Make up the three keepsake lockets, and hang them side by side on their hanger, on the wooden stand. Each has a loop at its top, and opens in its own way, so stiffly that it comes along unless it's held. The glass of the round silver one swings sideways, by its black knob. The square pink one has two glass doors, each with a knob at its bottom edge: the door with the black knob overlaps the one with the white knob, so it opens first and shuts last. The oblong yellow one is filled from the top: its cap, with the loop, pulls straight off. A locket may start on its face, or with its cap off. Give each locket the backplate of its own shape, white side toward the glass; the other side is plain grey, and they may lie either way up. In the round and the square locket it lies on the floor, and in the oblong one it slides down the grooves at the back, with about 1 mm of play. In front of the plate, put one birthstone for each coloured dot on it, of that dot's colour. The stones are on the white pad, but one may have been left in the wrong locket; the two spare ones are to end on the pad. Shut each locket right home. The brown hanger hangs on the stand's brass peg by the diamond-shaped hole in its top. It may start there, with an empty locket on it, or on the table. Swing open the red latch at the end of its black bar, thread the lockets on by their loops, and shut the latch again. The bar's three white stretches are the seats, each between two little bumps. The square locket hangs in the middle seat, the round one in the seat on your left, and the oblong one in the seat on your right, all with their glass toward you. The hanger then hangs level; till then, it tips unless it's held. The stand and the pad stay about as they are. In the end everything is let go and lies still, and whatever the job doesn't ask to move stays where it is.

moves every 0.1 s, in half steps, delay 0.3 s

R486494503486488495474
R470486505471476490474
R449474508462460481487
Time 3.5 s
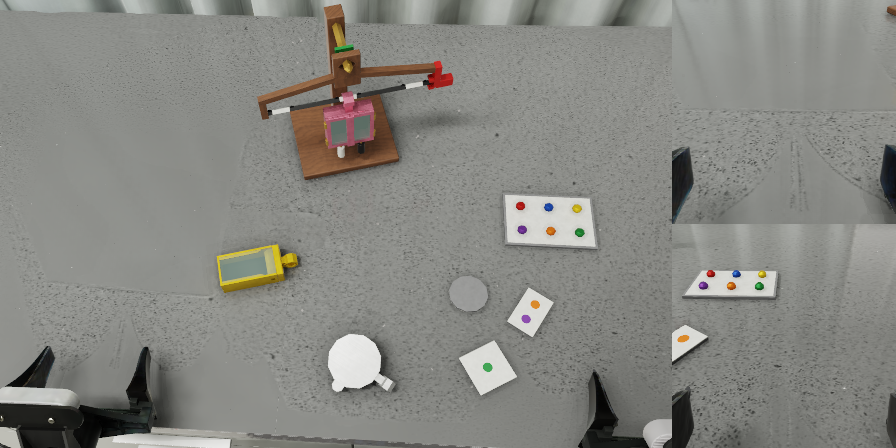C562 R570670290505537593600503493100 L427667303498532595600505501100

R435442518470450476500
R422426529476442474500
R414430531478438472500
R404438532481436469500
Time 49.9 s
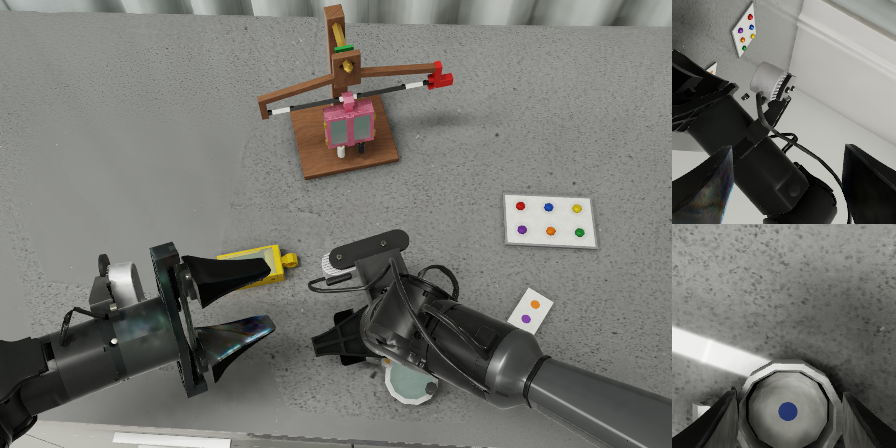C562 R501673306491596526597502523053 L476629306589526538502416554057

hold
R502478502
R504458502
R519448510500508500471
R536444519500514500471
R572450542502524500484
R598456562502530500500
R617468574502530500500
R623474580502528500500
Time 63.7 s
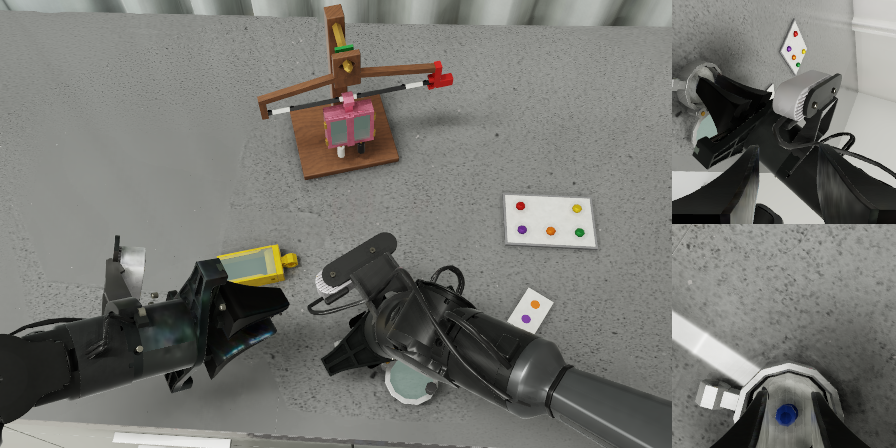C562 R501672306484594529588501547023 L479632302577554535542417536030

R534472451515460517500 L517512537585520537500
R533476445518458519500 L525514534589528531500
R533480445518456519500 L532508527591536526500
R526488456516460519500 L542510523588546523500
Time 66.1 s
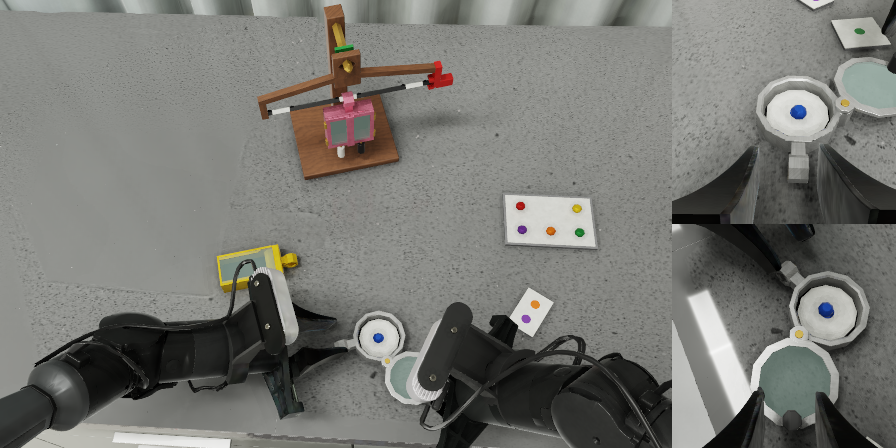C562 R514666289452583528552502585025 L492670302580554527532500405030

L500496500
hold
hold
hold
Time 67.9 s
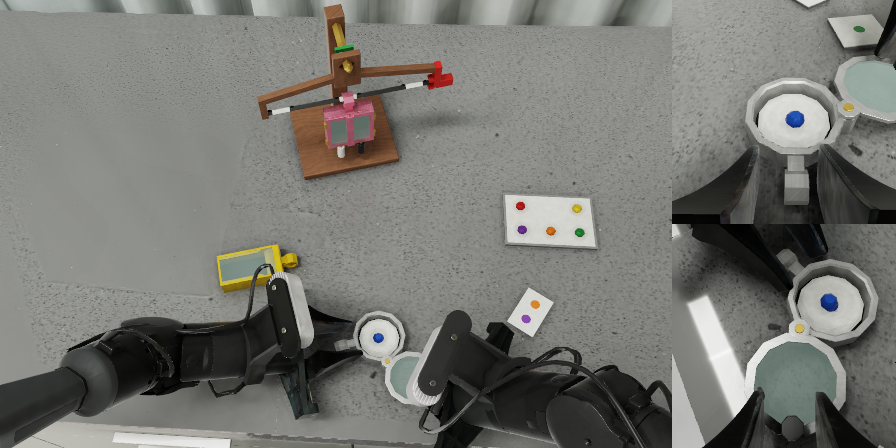C562 R514671290450582529553503585025 L496674303581552525530500405030

hold
R500500500500500500475 L500500500500502500471
R500500500500500500475 L500500500502502500470
R500500500500500500489 L500500500502500500485
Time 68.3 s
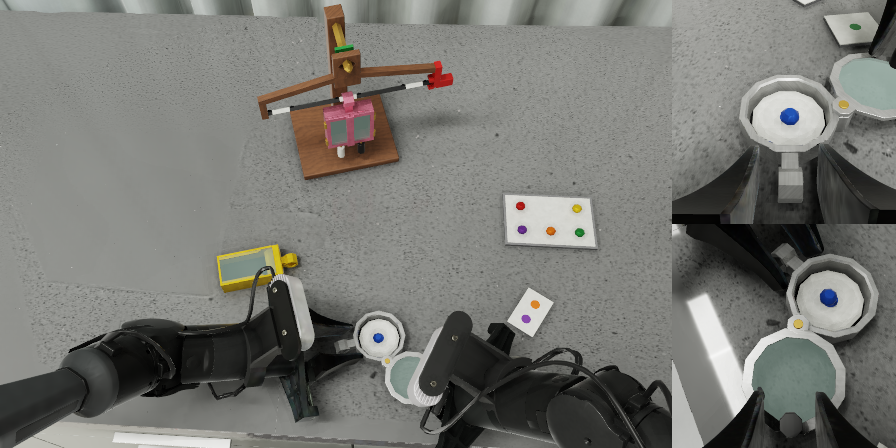C562 R514672290451582529553503585025 L496674302582553524529499404030

R500500498500500500491 L500500500502500500489
R500500498500500500491 L500500500502502500489
R500500500500500500491 L500500500500502500489
hold
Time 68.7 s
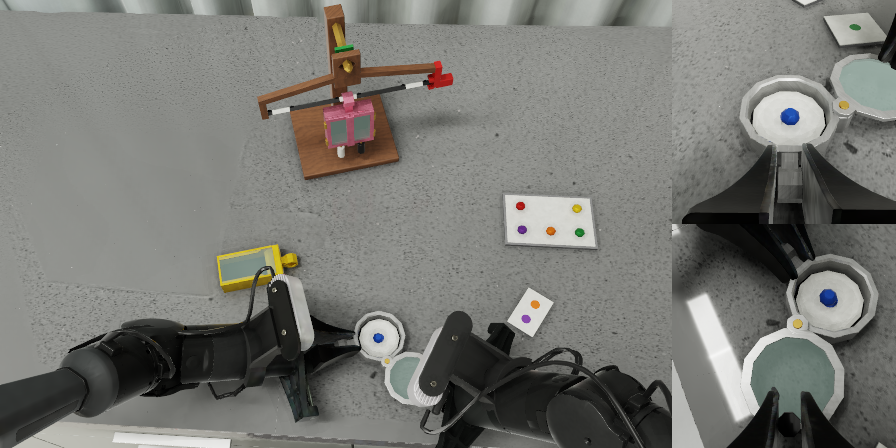C562 R514672290451582529553502585010 L496674302582552525529499404012

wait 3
R509500515 L500510500
R519500531 L500522500
R518500545 L500520500
R512500551 L498518498
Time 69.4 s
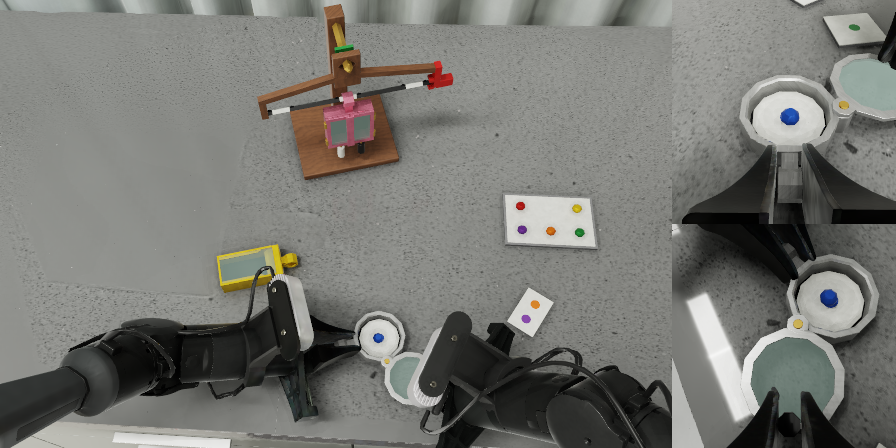C562 R515672290451582529553502585010 L496674302582552524529499404012

R501500554 L496520494496498504490
R492500553 L496520494496498504490
R480498546 L496520494496498504490
R473498540 L496520494495498506490
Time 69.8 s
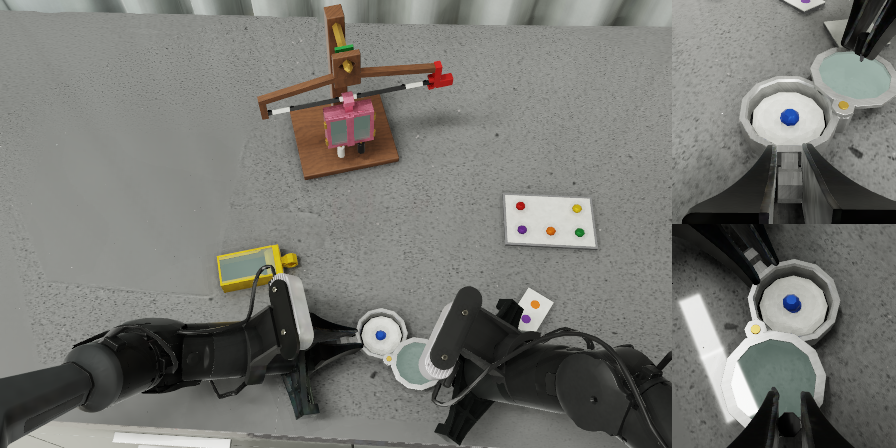C562 R518672297451582530553500585010 L497674303583550524528501404012

R465498535494498501491 L496520494495498506490
R458498530 L496520494495498506490
R452498522 L496520494497498506490
R449496518 L496520494497498506490
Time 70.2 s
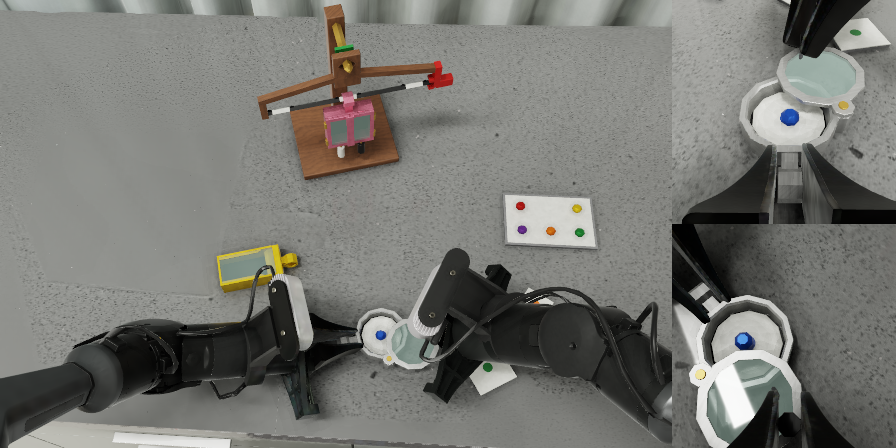C562 R515671307451582531553500585010 L497674303583549525528501404012

R445496509 L496520494497500506490
R442494501498500502491 L496518494499500506490
R443494493 L496518494499500506490
R445492485 L496520494499500506490
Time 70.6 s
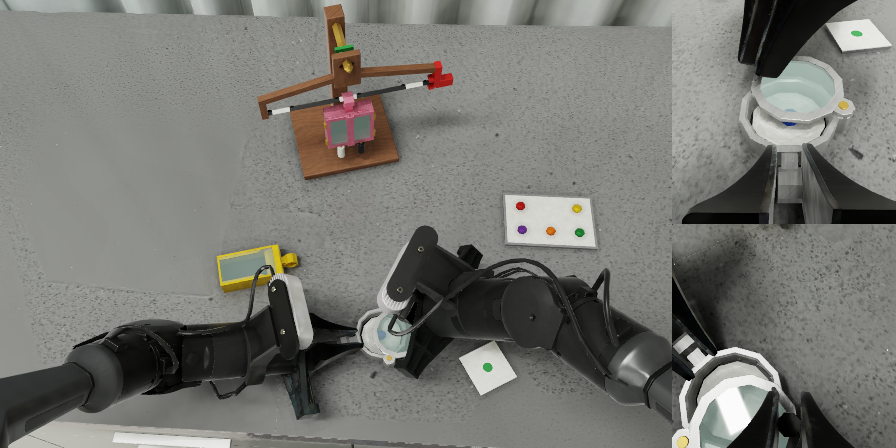C562 R508671312452582530553501585010 L497674303583549525529499404012

R463492485 L496520494499500506490
R477492488 L496518494499500506490
R479492488 L497518492499502508490
R479494488498496504491 L497520492499502508490
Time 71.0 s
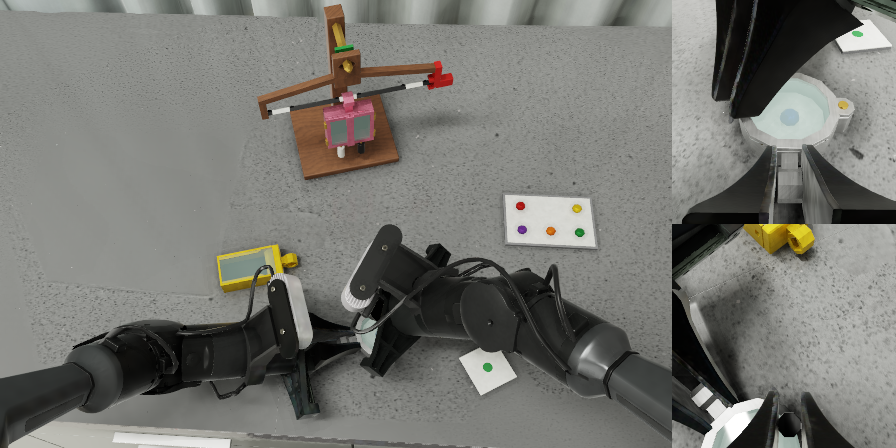C562 R500672313452582530554501584010 L497674303583549525529499404012

R479494488498494504491 L497520492499502508490
R479492488500494504491 L497518492499502508490
R479492488498494504491 L497518492499502508490
R481492486 L497520492499502508490
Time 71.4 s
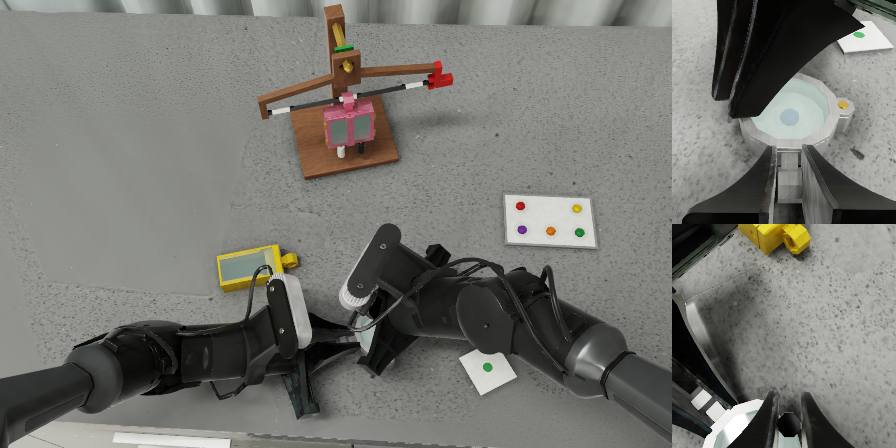C562 R500672313453583531556501583010 L497674303583549525530499405012

R487496491500498502491 L498510494499502506490
R494498497 L498502496500500504490
R494498495500498502522 L500494496500500502490
R494498495500498500522 L502486498
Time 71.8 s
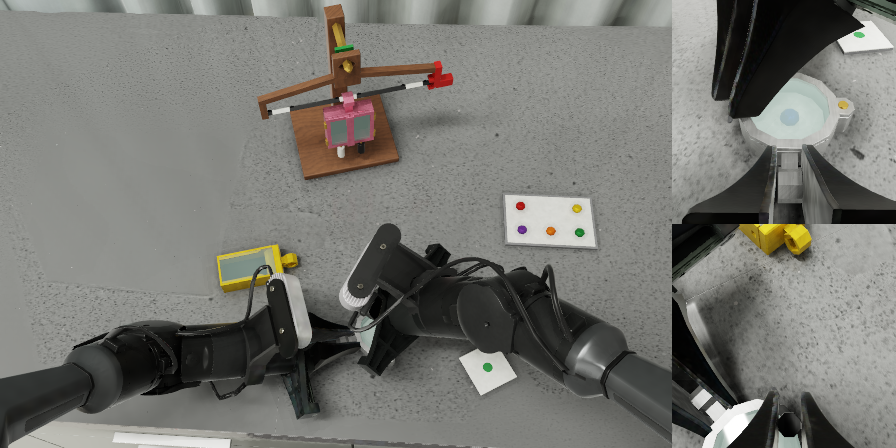C562 R500672313453583531555501583010 L497674303583549525530499405012

R494496495500498500516 L502486498
R496488496 L500488502
R498470498 L502488504500498498516
R498456498 L502488506500496496516
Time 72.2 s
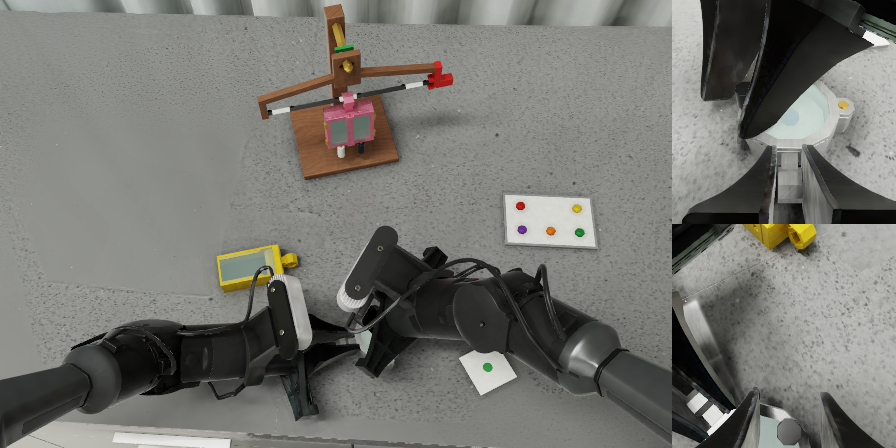C562 R500673312453583529555502583030 L497674302583550524528499404012

R504446496504500504500 L502488506502496496513
R507440493504504504500 L502488506
R521442490504510504500 L490466503
R533446489504514504500 L478448498
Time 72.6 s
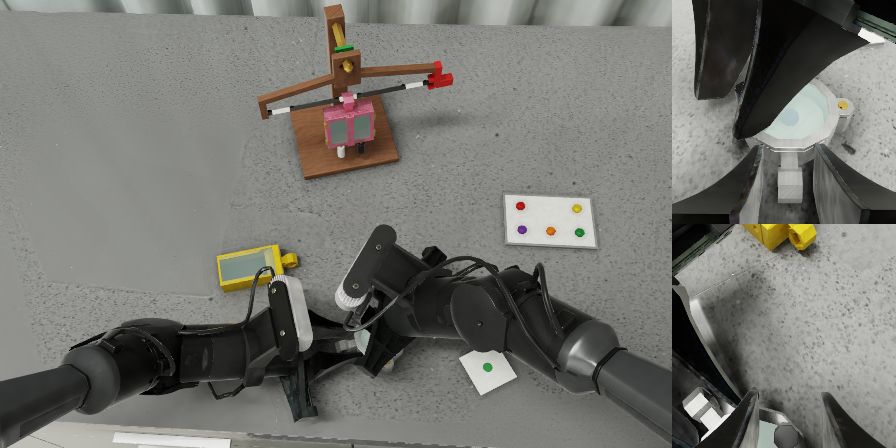C562 R500672312453584529556502583031 L496674302583551523528499404026

R553450487506518503500 L477434512508486501521
R569456482506520501500 L482430526519474506521
R575466484506522501500 L494418567523454506511
R571472486506522501500 L500406598525438506500
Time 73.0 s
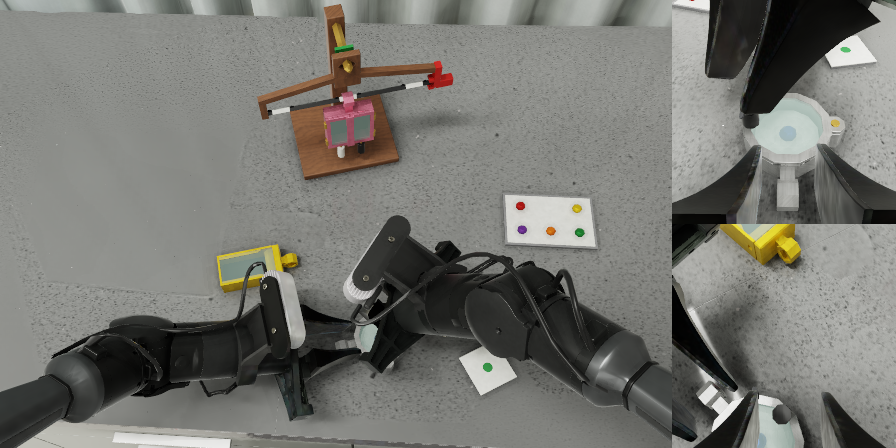C562 R502665311454582533560502580031 L495668302584548525529500404032

R555482489504520502500 L502400624516428503500
R545490492504518502500 L499402635508422503500
R528492498504510500500 L498408639500420500500
R516492501504506500500 L496418641494416499500
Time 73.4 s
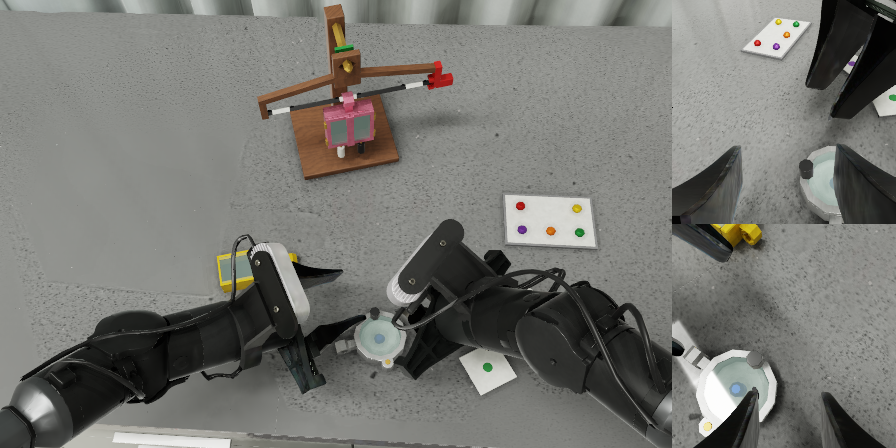C562 R513661309457581540570501572031 L497653312576544548548513413048

R508490503 L494428639488414497500
R506490503 L491434633484414495500
R504490504 L486450616476418496500
R504490504 L482462598472422496500
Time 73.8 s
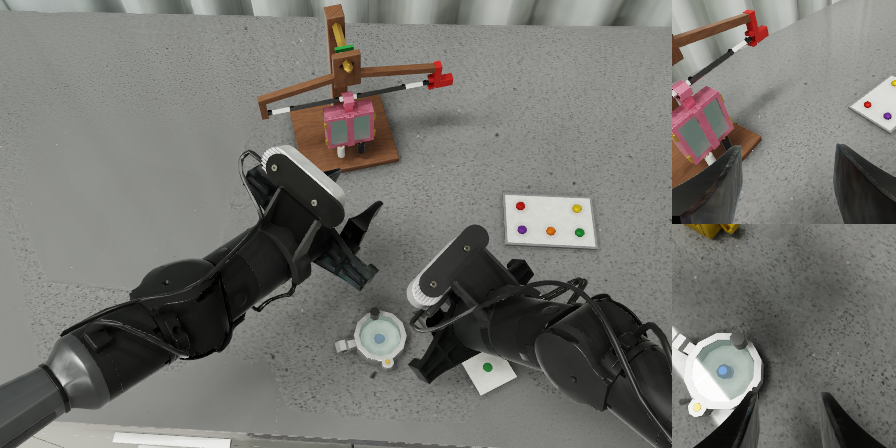C562 R516661308460581542574502567031 L500636335551541575579511440048

R504492504 L478478568472436500500
R502496502 L474486544476450502500
R502498502 L472488522487470507500
L471482511499484510500
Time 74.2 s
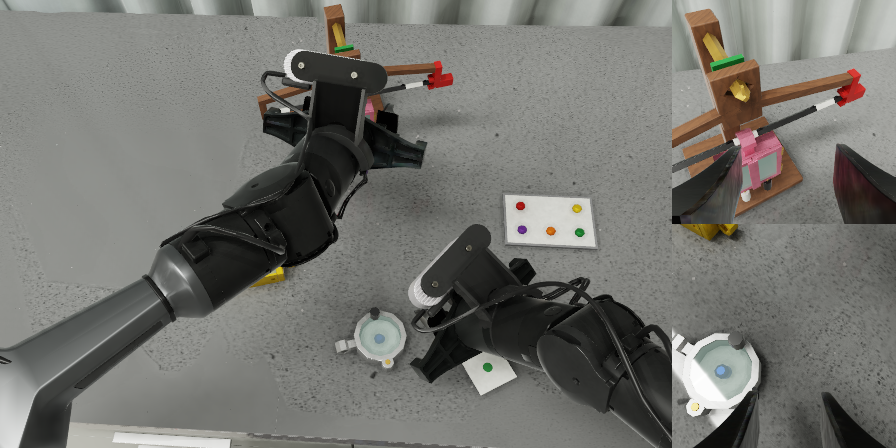C562 R517660308460581543574501567031 L503629356519553583598497480048

L468476507507492511500
L468472507509494513500
L469472509511496511500
L469472509511496511500
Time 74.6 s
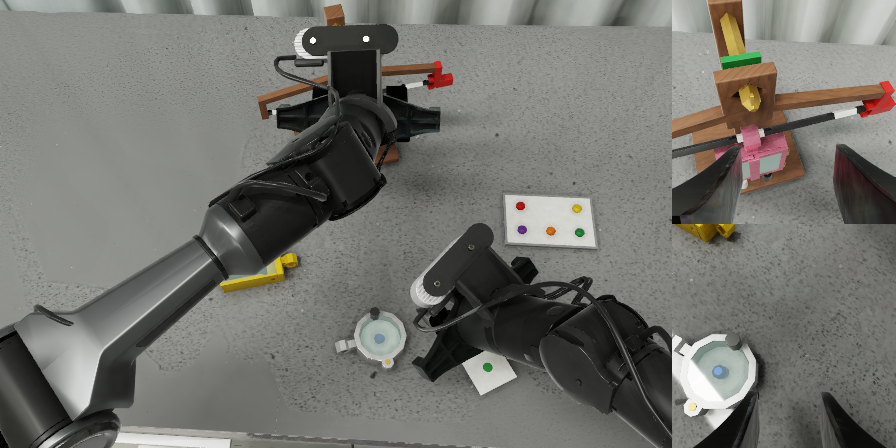C562 R517660308460581544574500567031 L503631359508563577600493495048

L472474506509496509500
L478478504509496507500
L486484501506498505500
L492488503
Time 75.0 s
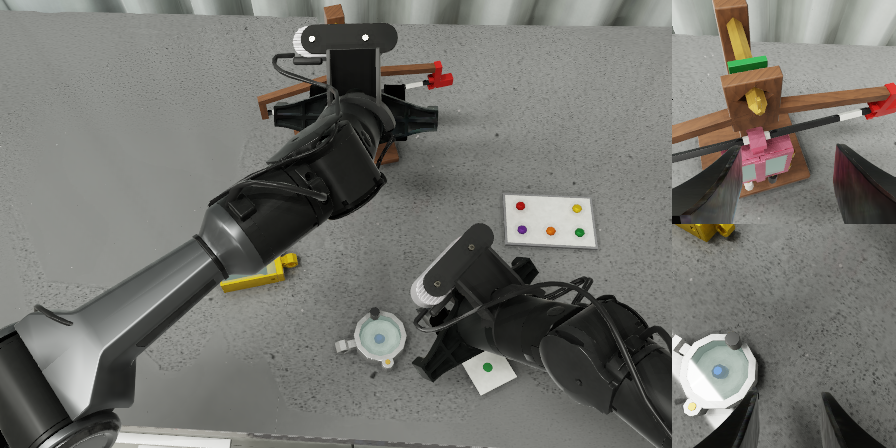C562 R517660308460581544574500567031 L502631360506562578600495495048

L496498502
hold
hold
L499502514
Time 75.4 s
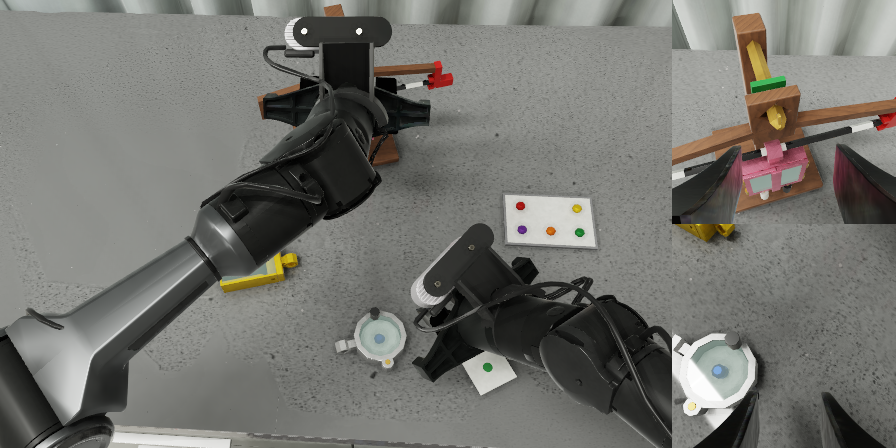C562 R517660308460581544574500567031 L500628360504560580600498496048

L496500528498498500500
L497498534
L499504534
L501510532
L503508530
L504506522
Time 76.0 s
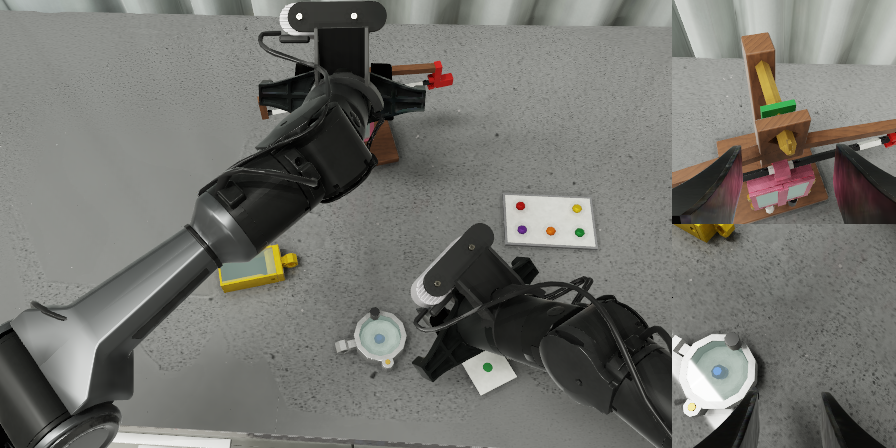C562 R517660308460581544574500567031 L499626364503559581600498497048

L507506511
L508504505
L510504503
L508504503
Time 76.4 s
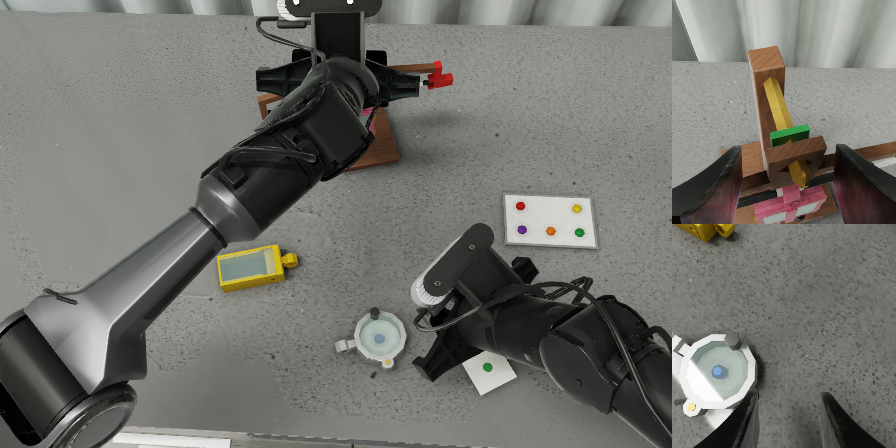C562 R517660308460581544574500567031 L498627368502560580600499498048

L508504501
L508502501
L506500501
L504498502
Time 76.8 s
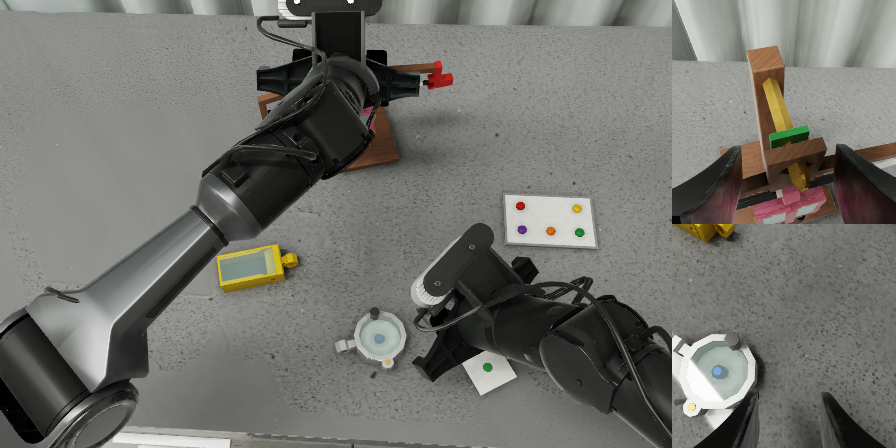C562 R517660308460581544574500567031 L498627368502560580600499498048

hold
hold
L502498500500500500460
L500500500500500500460
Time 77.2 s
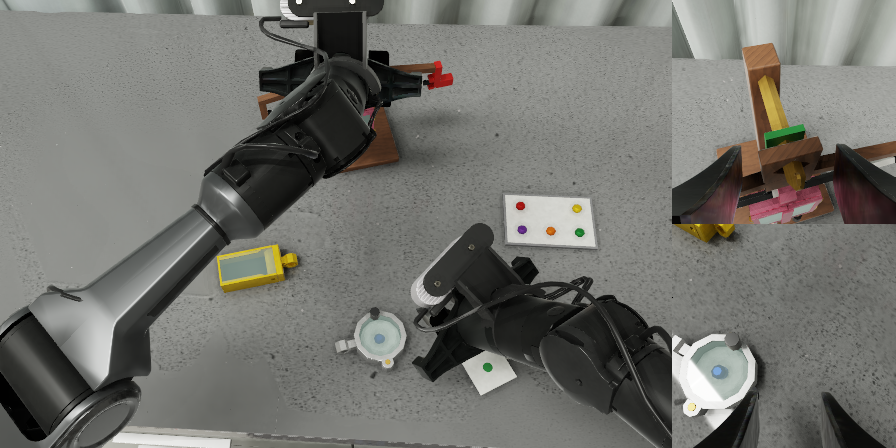C562 R517660308460581544574500567031 L498628368503561580600499497048

L500500500500500500467
L500502500500500500471
L500500498500500500471
L500500498500500500471
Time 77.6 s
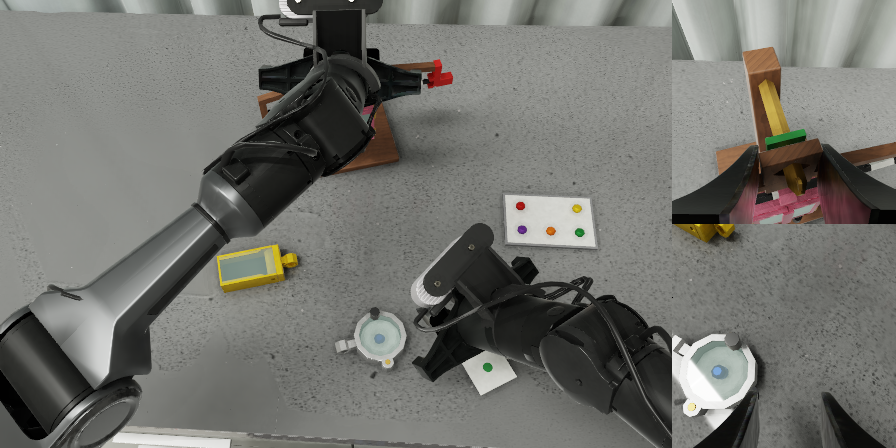C562 R517660308460581544574500567031 L498628369503560580600498498030

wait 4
L500496500
L500490500
L498486500
L498482498500498502490
L498484500
L498486500
L500486498
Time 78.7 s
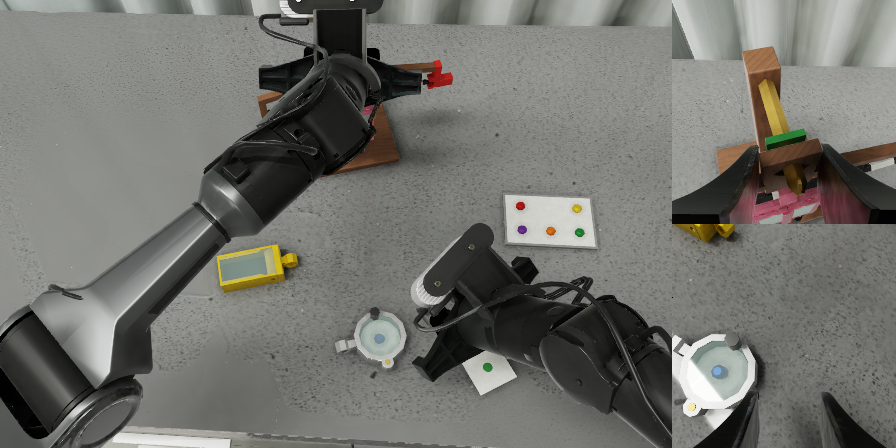C562 R517660308460581544574500567031 L498627369503561579600499498030

L502486498
L502486500
L502490500
L502494498
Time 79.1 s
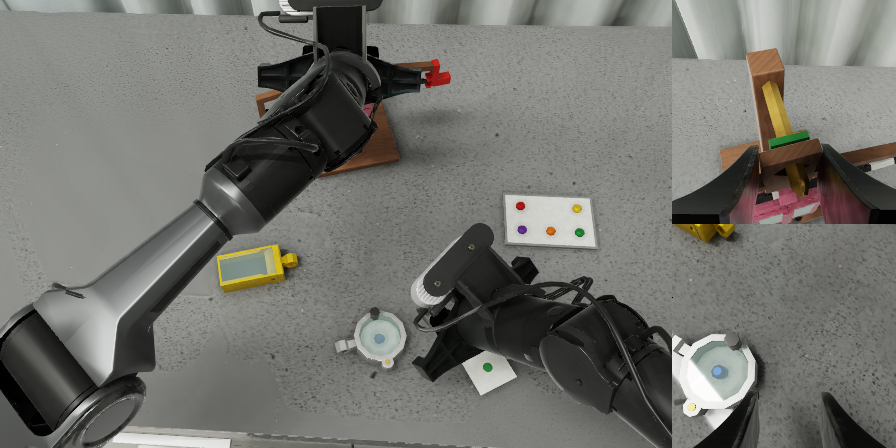C562 R517660308460581544574500567031 L498627369501561579600500498030

L502494498
L502496498
hold
hold
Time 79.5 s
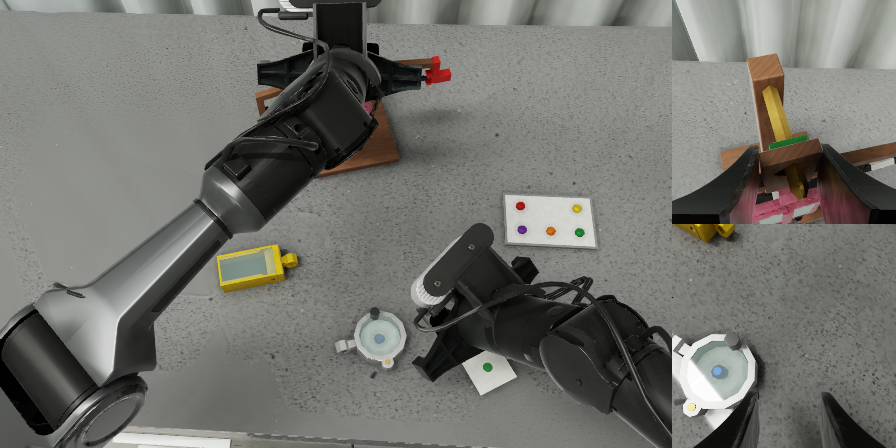C562 R517660308460581544574500567031 L498626369501561579600499499030

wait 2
L499498494
L501498488
L502500482
L502500480
L501500484
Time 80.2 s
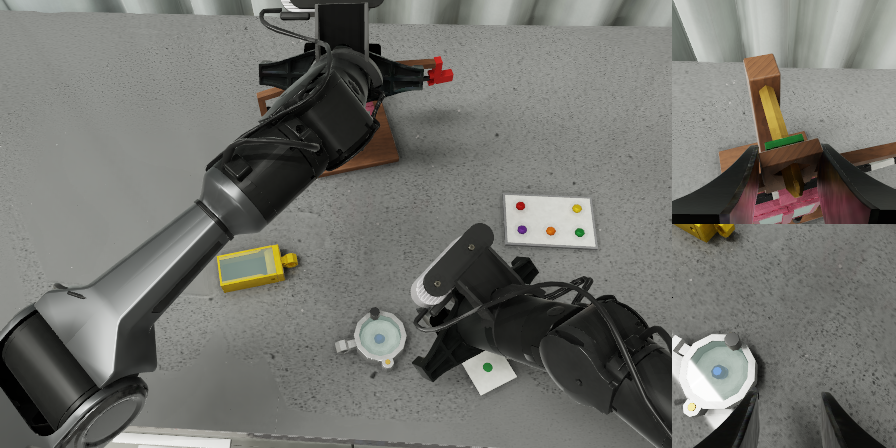C562 R517660308460581544574500567031 L498626369502561579600500498030

L499498492
L498498496
L498498498
L498498498
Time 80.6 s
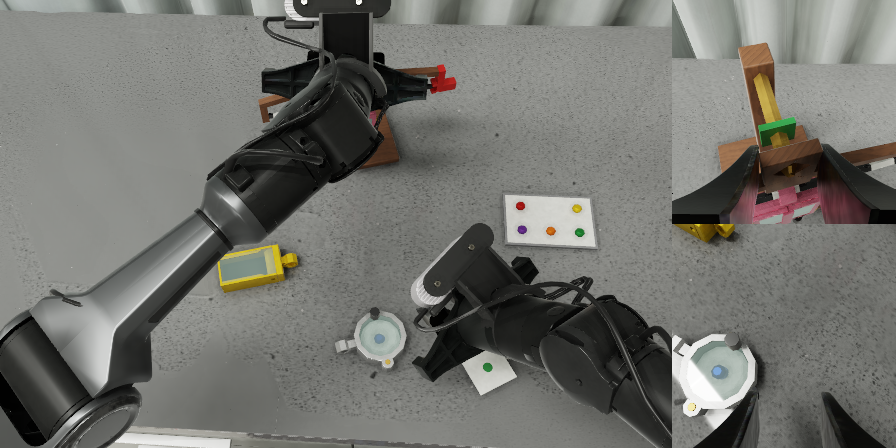C562 R517660308460581544574500567031 L499626366502561579600500498030

L498498498
L498498498
hold
hold
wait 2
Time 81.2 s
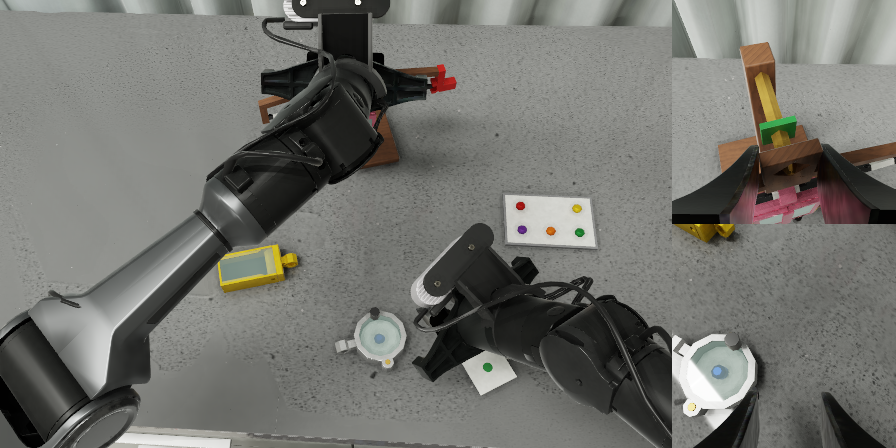C562 R517660308460581544574500567031 L499626366502561580600500498030

L501500492
L501502484
R499490510503514512500 L504502476
R500480522506528526500 L505502469
R499470538510542543500 L497498464498498500490
R500464552513550553500 L489494461
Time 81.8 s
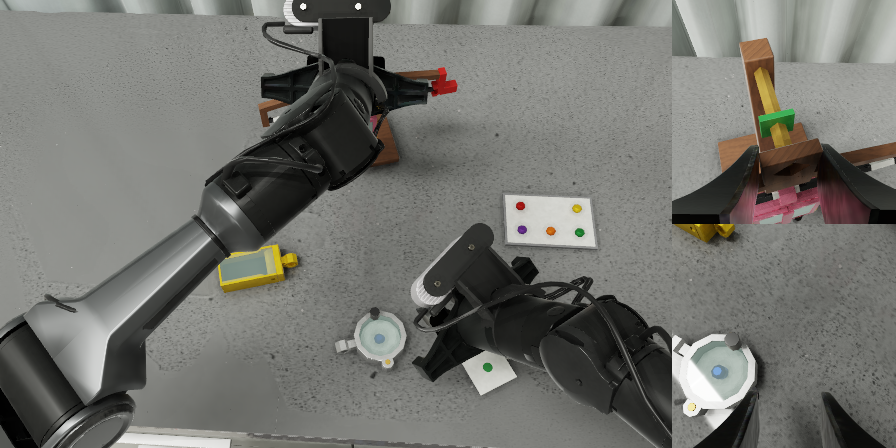C562 R517660308460580544575500567031 L499626364502560580600500498030

R502460568513552563500 L473486462
R500458576512550567500 L463482463
R499458586512552567500 L455486466
R501476564506532550500 L468496479
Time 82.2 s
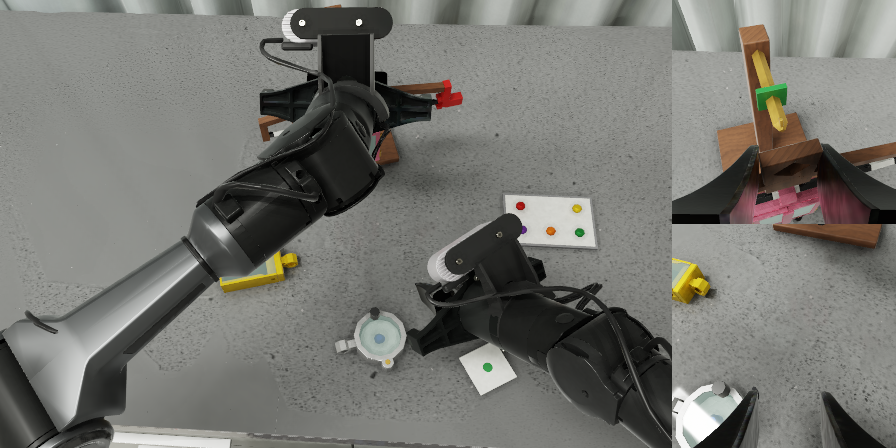C562 R516656315455569557586516548031 L499623358503560580600498497030

R503478564506528548500 L466502483496496504490
R502484546503516536500 L479510492497498506490
R497480560504516550500 L471522494495496506490
R494474575505520562500 L462530499497496506490
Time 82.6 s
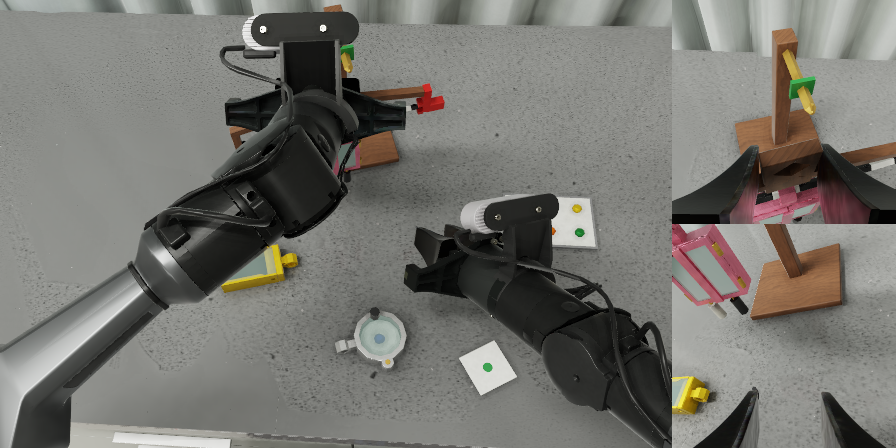C562 R516651326454551573587542526031 L493618352503560580600497498030

R493468587504520576500 L465546515497496506490
R494464591505518584500 L474554530
R493462585501510588500 L492560545
R490464575501502588500 L504562550498498502490
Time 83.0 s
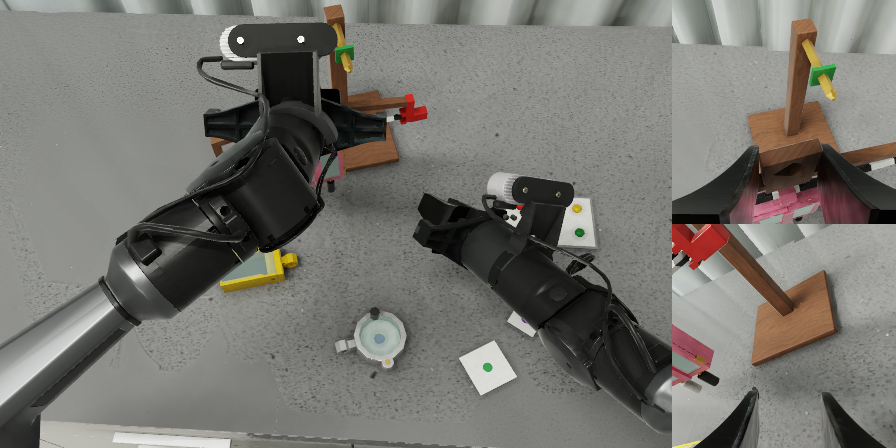C562 R517650337453539579576564514031 L488619349502560580600498499030

R491466561497492587500 L514564551
R490468551495488585500 L521568552496498504490
R491470535496484571500 L515556539494498504490
R490470523497484558500 L508542525496498504490
